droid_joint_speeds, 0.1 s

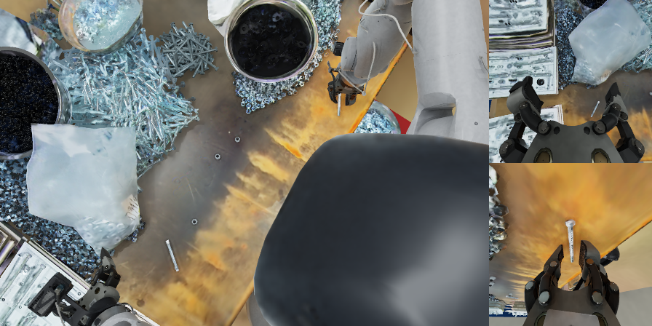R joints 32 -39 -109 -103 103 0 0, 176 -484 17, 0 0 -100, -91 -41 0, 30. L joints 88 -84 -94 -126 78 -7 -64, 462 255 256, 81 -9 -58, -12 -99 -1, 121. Camera 202 30 1071, 11 -18 -98, -86 -51 0

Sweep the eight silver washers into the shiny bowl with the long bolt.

[0.72, -0.23, -0.57, -0.42, 0.02, -0.01, 0.10, 0.72, 0.00, 0.00, 0.00, 0.00, 0.00, 0.00, 0.00, 0.00]
